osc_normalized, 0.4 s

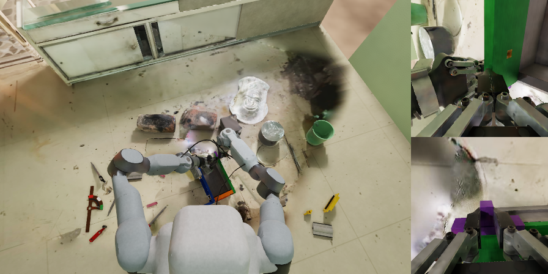R 539 -110 83, -4 7 -100, -91 -42 0, 16. L 495 -81 157, 32 -68 -66, -27 60 -75, 0. Camera 46 15 1509, 41 -2 -91, 0 -100 2

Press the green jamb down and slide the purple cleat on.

[-0.060, -0.028, 0.000, 0.000, 0.000, 0.000, 0.69, 0.000, 0.000, 0.000, 0.000, 0.000, 0.000, 1.00]
